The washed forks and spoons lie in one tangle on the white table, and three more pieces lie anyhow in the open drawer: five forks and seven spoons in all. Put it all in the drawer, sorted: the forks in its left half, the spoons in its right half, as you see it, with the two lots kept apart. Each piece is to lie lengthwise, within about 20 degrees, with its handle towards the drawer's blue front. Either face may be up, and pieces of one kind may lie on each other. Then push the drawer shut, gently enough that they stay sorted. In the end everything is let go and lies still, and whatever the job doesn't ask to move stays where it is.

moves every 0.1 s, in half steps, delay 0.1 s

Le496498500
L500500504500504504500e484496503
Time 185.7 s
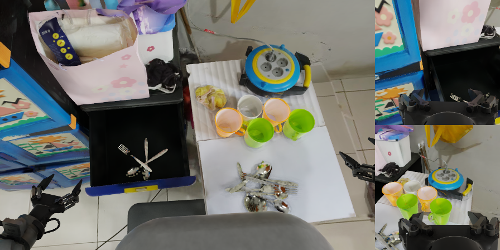C569 R609688313468559574591499541090e608653169 L411726301516558580598499480089e417681157

L498502506498512510500e468492507
L496504510499516514500e451488512
L495504514499520518500e439480517
L497506516499524522500e425474523
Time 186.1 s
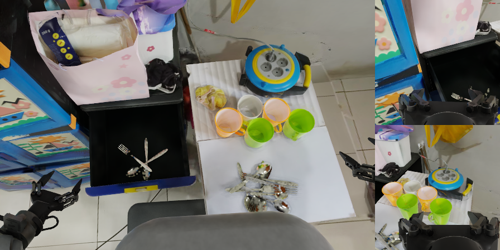C569 R609688313468559574591499541090e608653169 L411726303519560578595509470089e409678160

L499506520499530524500e415468532
L501508522497534526500e408464542
L503510524497538530500e402458554
L505510528497542532500e401450565
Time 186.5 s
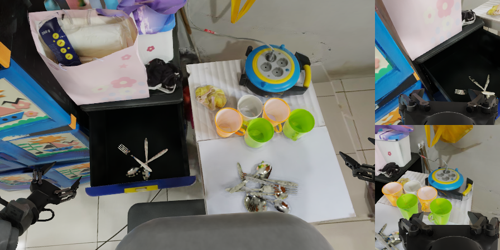C569 R609688313468559574591499541090e608653169 L412727308525565572581527448089e390670169

L511510528495546532500e399444579
L513510531498550534500e404438590
L518512533498552536500e413434602
L519514531498554536500e419430614
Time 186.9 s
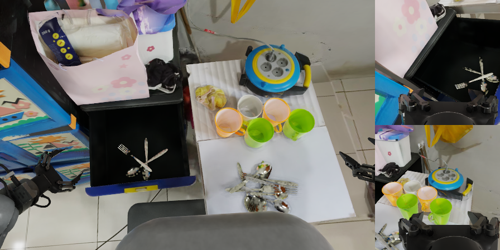C569 R609688313468559574591499541090e608653169 L415729315531573560548543423089e371658187

L527516531498558536500e432426623
L528518533496558538500e444426635
L533518531496560538500e458426644
L535518528496560536500e477426645
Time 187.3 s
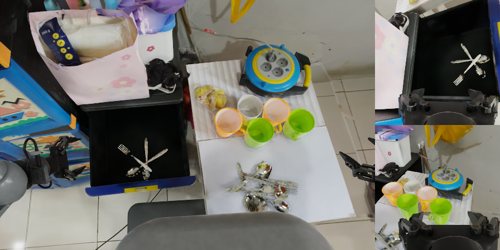C569 R609688313468559574591499541090e608653169 L422732321533583544498548412089e360643214

L537520528498560536500e493430646
L541520530498560536500e509434648
L541522524496560536500e523438643
L543520524498558534500e536444638
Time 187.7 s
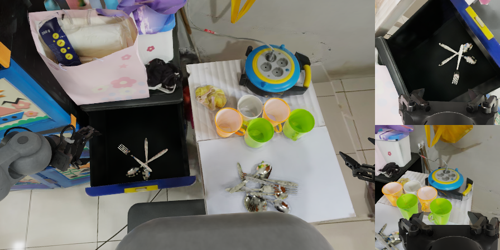C569 R609688313468559574591499541090e608653169 L430736327526592529448538424089e360629244

L543518522497556532500e548450628
L545520518497554530500e557456620
L545518518497550528500e563462611
L543518514497546526500e567468599
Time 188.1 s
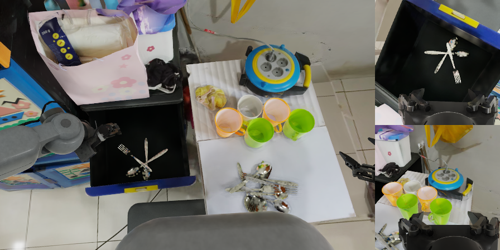C569 R609688313468559574591499541090e608653169 L440739331514597519415522452089e371619270

L541516514499542524500e568474585
L537516512501538522500e565480573
L532514509501534520500e561484561
L528512505499528516500e554488550
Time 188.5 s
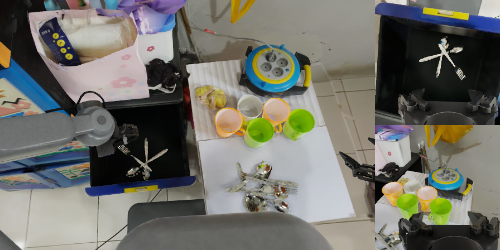C569 R609688313468559574591499541090e608653169 L448742334504598517403507479089e384615286

L524510505499522512500e544492538
L514508505500516510500e531496527
L508506502500510506500e519498515
Le506500506
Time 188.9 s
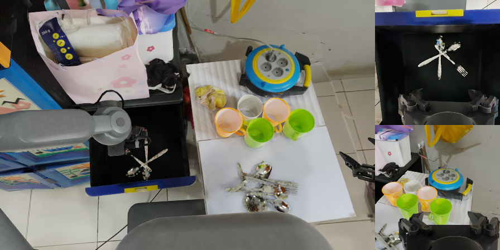C569 R609688313468559574591499541090e608653169 L453743335499599517400501492089e391613292

hold
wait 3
L498514498496494498500e502506504
L502546492490480492500e513520517
L505588488485462487500e528540533
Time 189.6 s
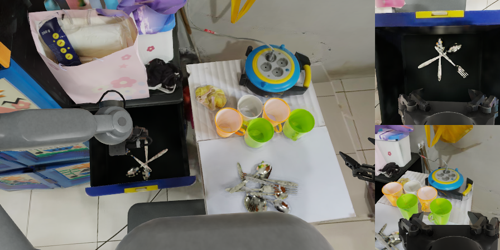C569 R609688313468559574591499541090e608653169 L453747334501599513401503485089e393616295

L499624488485446487500e538560542
L486644497488438491500e544578546
L472650505492436494500e548586542
L459642514500438500500e550586534
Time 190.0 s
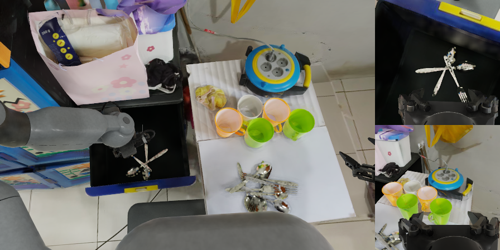C569 R609688313468559574591499541090e608653169 L453775332507600506418509444089e401629302

L451626514504446506500e545580526
L453598512504460508500e537566516
L466558512504478508500e522542509
L484522509504492504500e510516504
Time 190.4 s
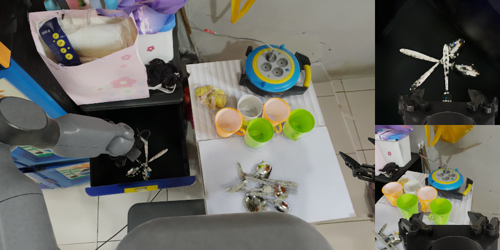C569 R609688313468559574591499541090e608653169 L444795334500600510438508422089e408642306

L500504504
hold
hold
hold
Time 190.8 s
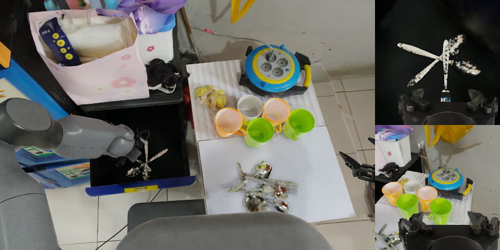C569 R609688313468559574591499541090e608653169 L444796334500599510438508422089e410644307

L504518500500500500460
L506534498500500500460
L506540496500500500460
L504528500500500500460
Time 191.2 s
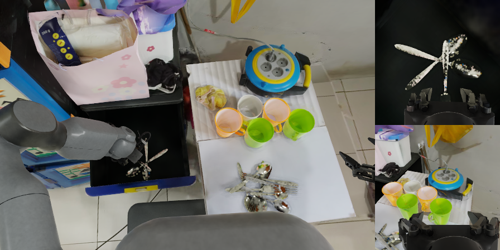C569 R609688313468559574591499541090e608653169 L445801334500599510438508422048e411647307

L504522504500500500472
L504518506500500500485
L504516504
L502512504
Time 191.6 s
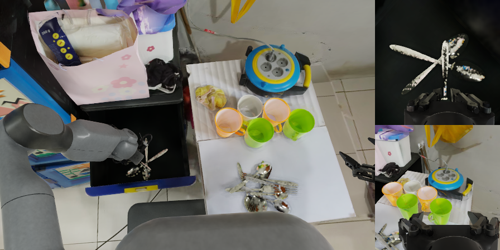C569 R609688313468559574591499541090e608653169 L445805334499599510438507422020e413651307

L502512502e514504505
L502512502e516504505
L498512502
L498512502
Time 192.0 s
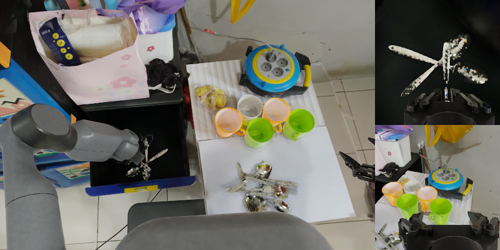C569 R609688313468559574591499541090e608653169 L445807334499599510438508422020e415652308

L500508500
hold
L502504498
L502504498
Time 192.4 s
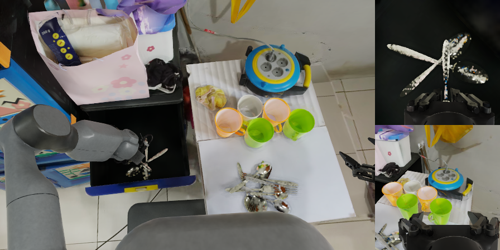C569 R609688313468559574591499541090e608653169 L445808335499599510438508422020e416653308

L502504498
L502504498
L502504496
L502504496
L502504496
L502504496
L502504496
L502504496
L502504496
L502504496500500498480
L502506496500500498480
L500504496500500500489
L498502498500500500492
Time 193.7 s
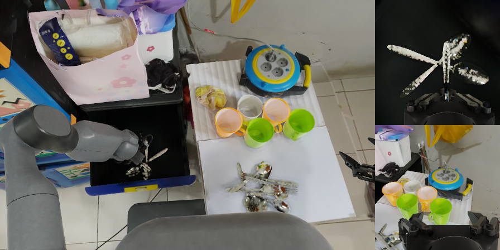C569 R609688313468559574591499541090e608653169 L446808335500599511438508422007e416653308

L498502498498500500492
L498502498498500500492
hold
hold
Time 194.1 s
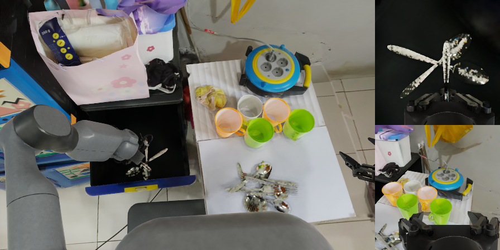C569 R609688313468559574591499541090e608653169 L446808335500599510438508422007e415652308

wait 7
L500492496
L500480496
L494450494500506502492
L490426494500514504492
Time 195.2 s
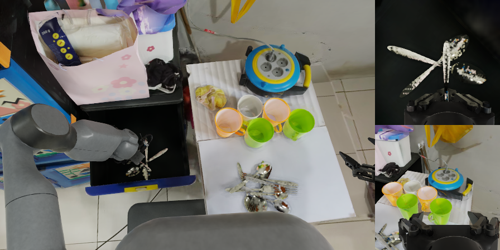C569 R609688313468559574591499541090e608653169 L445804334499600510437507423007e415649308

L484446493500526506492
L480478493498534508492
L473498489496534508492
L474498497496534508492
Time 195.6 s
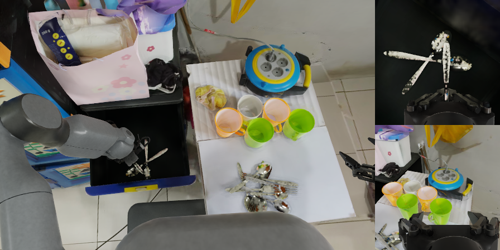C569 R609688313468559574591499541090e608653169 L439797333495599509419502441007e416640309

L472500499496534510492
L474502501498534510492e504498502
L474504501498534508492e498502498
L474506497494532508492
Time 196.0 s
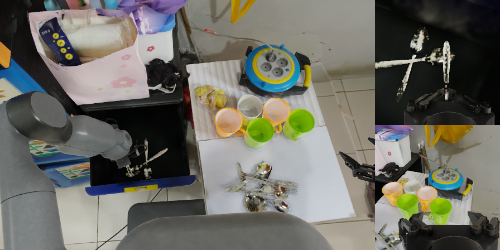C569 R609688313468559574591499541090e608653169 L434798332491599509408495461007e419639310

L474508499494534508492
L474510503496534508492
L478518501498522506492e492518496
L492522500498512502492e480528493
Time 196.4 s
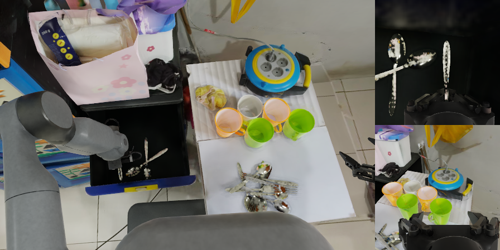C569 R609688313468559574591499541090e608653169 L428801332487599508402488483007e420641311

L498522498
L502516504500504500492
L500512502
L502510502500504500492
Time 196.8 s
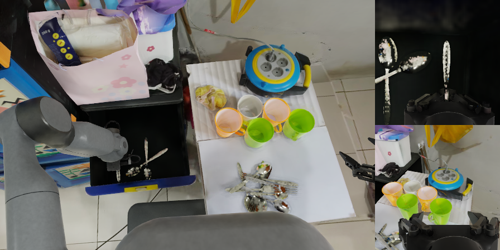C569 R609688313468559574591499541090e608653169 L428805332487599508402488486007e418646310

L498510502e488514495
L500510502500504500492e484516493
L500510502500504500492
L504506502
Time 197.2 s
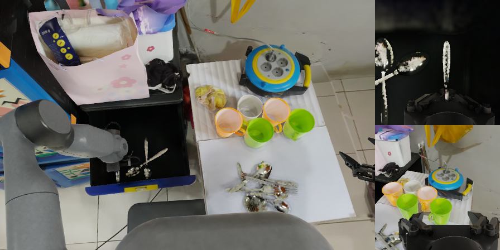C569 R609688313468559574591499541090e608653169 L427807332486599508401487489007e417648309

L504502502
L504500502
L504498502
L504498502
L504498502
L504498502
L504498502
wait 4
